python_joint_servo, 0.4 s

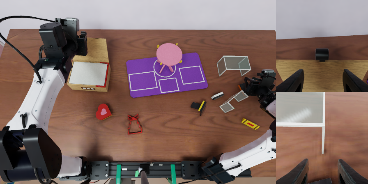R joints -46 123 61 22 -39 -27, 413 -531 56, 87 0 -50, 0 -100 0, 34. L joints 3 95 74 -10 8 5, 501 266 251, 85 -7 -52, -8 -100 -1, 45. Camera 67 36 793, 35 -1 -94, 0 -100 1
right.servo_j([-0.798, 2.146, 1.062, 0.382, -0.679, -0.479])
right.gripper.move(0.034)
left.servo_j([0.059, 1.662, 1.284, -0.167, 0.136, 0.079])
left.gripper.move(0.045)

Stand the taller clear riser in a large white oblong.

right.servo_j([-0.755, 2.214, 1.131, 0.409, -0.637, -0.435])
left.gripper.move(0.046)
